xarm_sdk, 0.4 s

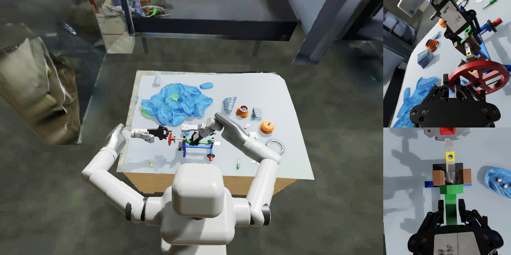R 451 31 116, 2 50 -86, 100 -2 1, 23. L 479 163 176, 16 -97 -19, -70 2 -71, 9. Camera -122 19 1243, 51 1 -86, 3 -100 1
right.set_servo_cartesian([450.9, 30.9, 116.3, 179.7, -30.2, 88.8])
right.set_gripper_position(279)
left.set_servo_cartesian([479.1, 162.6, 176.2, -104.6, -42.9, -160.3])
left.set_gripper_position(111)

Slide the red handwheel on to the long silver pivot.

right.set_servo_cartesian([451.4, 30.8, 115.5, 179.8, -30.2, 88.6])
right.set_gripper_position(44)
left.set_servo_cartesian([479.0, 162.8, 176.1, -104.7, -42.9, -160.2])
left.set_gripper_position(68)
